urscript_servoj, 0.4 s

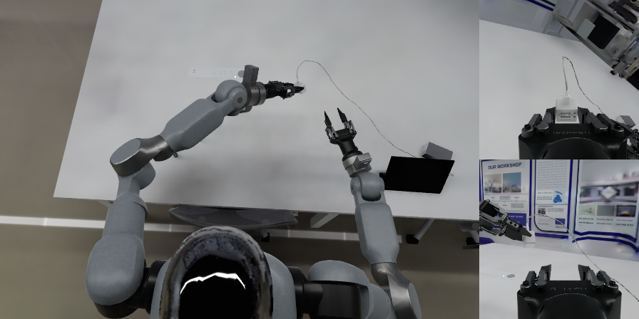R joints -71 48 24 90 37 7 -15, 601 -335 193, 95 31 -4, 32 -95 5, 46. L joints 7 -76 36 -62 -88 30 -1, 679 -209 228, 44 -78 -43, -60 -62 50, 36. Camera 15 -22 1240, 35 1 -94, 5 -100 1
servoj([-1.2432, 0.8448, 0.4217, 1.5753, 0.6383, 0.1187, -0.2647]) # right
rq_move(139) # right
servoj([0.1265, -1.3311, 0.6354, -1.0871, -1.5396, 0.5275, -0.0186]) # left
rq_move(165) # left

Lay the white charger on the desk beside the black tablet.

servoj([-0.9574, 0.8966, 0.2997, 1.2179, 0.7522, 0.2762, -0.7526]) # right
rq_move(140) # right
rq_move(255) # left
